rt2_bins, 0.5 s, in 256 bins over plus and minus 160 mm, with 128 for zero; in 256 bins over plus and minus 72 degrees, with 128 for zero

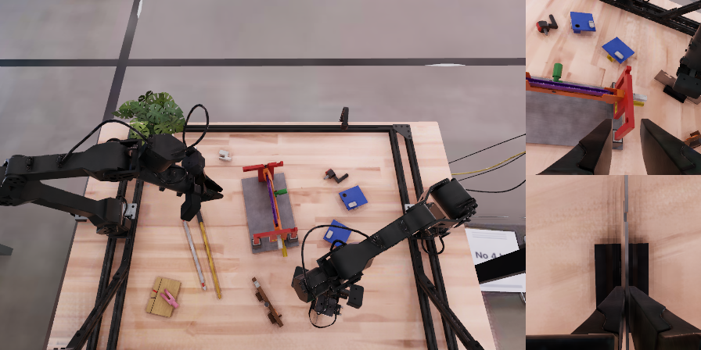R -199 -141 41, -24 8 -97, 30 95 0, 2. L 9 126 281, -6 -79 -61, -94 -16 29, 17. Camera -303 8 1029, 43 1 -90, 1 -100 -1

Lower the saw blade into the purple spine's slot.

0 131 130 155 130 125 129 255 111 84 124 176 191 170 205
